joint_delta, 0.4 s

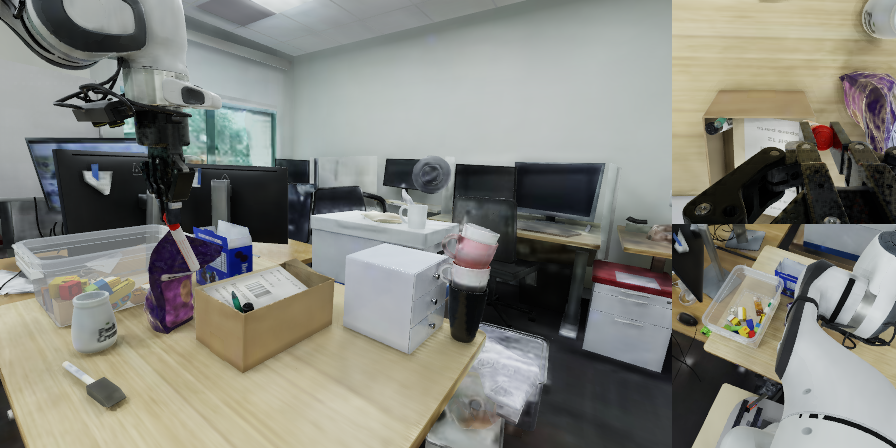R joints 3 -25 -13 -141 -2 120 -4, 421 -66 263, 6 4 -100, 5 100 5, 18. Camera 138 -597 360, 81 56 -19, 57 -82 3

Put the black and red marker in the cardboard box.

R480709430678523532404482
